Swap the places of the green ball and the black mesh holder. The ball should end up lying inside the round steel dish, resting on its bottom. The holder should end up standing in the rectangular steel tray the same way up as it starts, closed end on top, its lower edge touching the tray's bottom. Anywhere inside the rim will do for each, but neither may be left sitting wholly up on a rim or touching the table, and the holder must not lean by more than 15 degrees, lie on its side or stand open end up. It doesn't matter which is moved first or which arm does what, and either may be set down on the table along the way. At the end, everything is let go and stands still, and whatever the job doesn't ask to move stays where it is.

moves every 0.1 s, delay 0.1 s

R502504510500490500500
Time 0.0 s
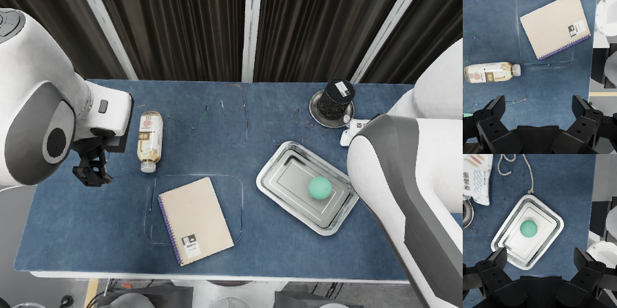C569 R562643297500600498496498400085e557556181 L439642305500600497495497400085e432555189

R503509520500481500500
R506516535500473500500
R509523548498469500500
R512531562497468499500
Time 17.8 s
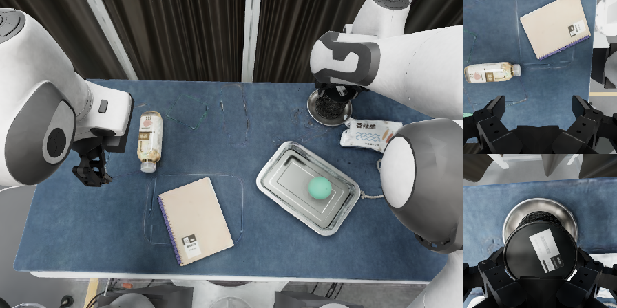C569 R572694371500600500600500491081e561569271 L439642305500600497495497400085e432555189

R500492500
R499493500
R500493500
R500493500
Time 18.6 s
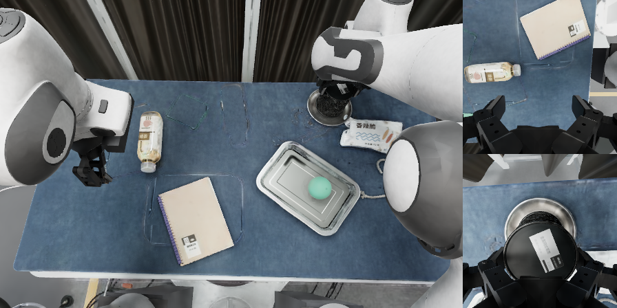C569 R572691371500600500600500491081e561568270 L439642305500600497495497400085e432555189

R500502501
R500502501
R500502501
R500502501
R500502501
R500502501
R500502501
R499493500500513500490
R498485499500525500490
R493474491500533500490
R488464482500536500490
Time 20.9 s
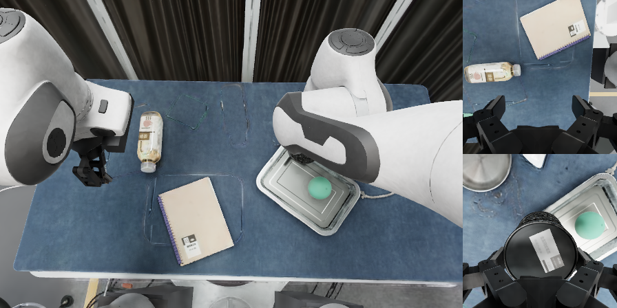C569 R541679327502600497521497402081e557550233 L439642305500600497495497400085e432555189

R480494457503534501490
R486495466503535501490
R492497478503525502490
R497498485503514502490
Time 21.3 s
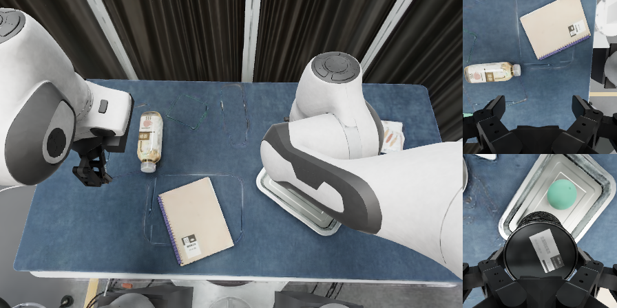C569 R536677318502600497490498401081e557548225 L439642305500600497495497400085e432555189

R500499490503506502490
R500499493503503502490
R500499493502501502490
R500499493502501502490
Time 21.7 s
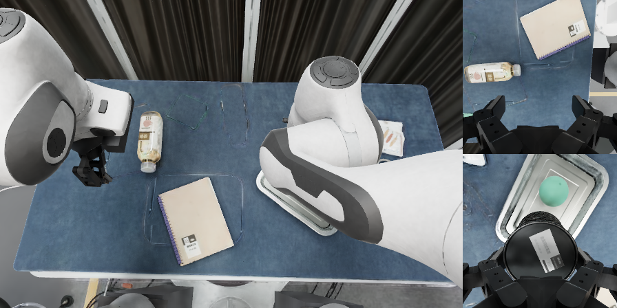C569 R536677317502600498482498402081e558548223 L439642305500600497495497400085e432555189

R500499493
R500499494
R499498496
R499499498
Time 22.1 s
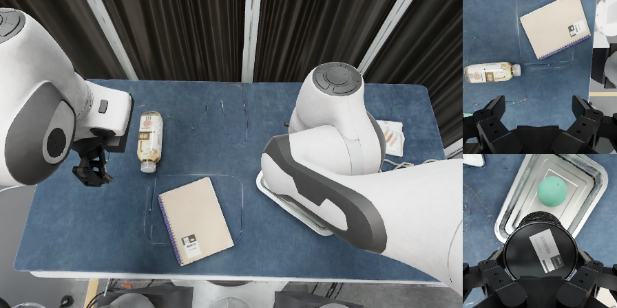C569 R536677315502600500482500402081e558548221 L439642305500600497495497400085e432555189

hold
R498501502
R497501502
R498502502
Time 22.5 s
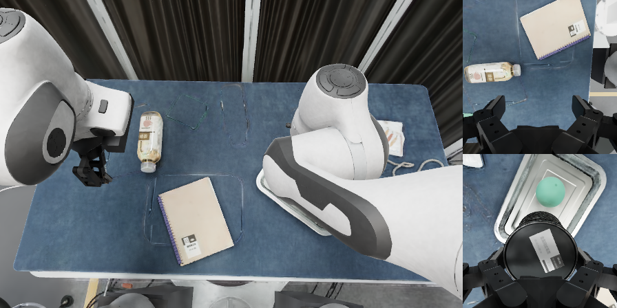C569 R536677315501600500481500402081e559548220 L439642305500600497495497400085e432555189

R498501502
R498501502
R498501502
R498501502
R499501502
R499501502
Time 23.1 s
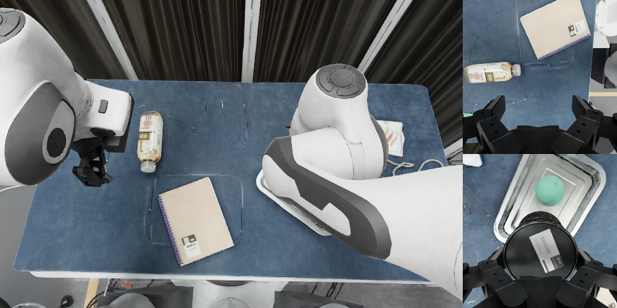C569 R536677315501600500481500402081e559548220 L439642305500600497495497400085e432555189

R500501502
R500501502
R499509501
R497517500500498500490
R496530498
R496541497
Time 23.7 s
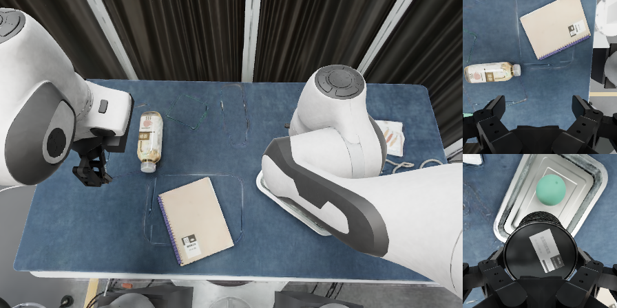C569 R535678315500600500482500402081e558548222 L439642305500600497495497400085e432555189

R498543495
R499540494
R500530495
R499521496
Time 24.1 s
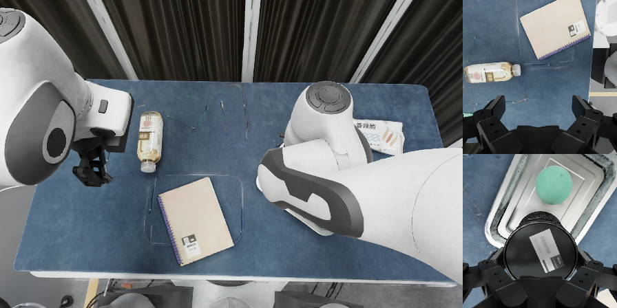C569 R535689315501600500483500402081e556549230 L439642305500600497495497400085e432555189

R499513497
R499508497
R499504497
R499502497
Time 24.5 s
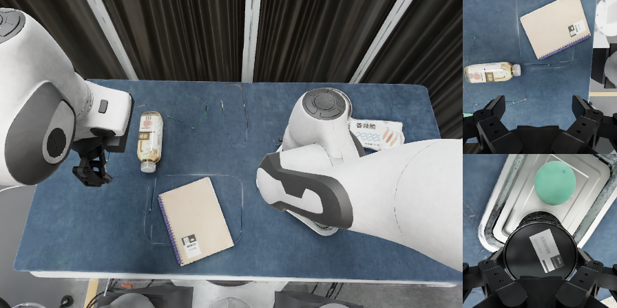C569 R535694315501600499483500402081e554550235 L439642305500600497495497400085e432555189

R499501497
R499501497
R499501496
R499501496
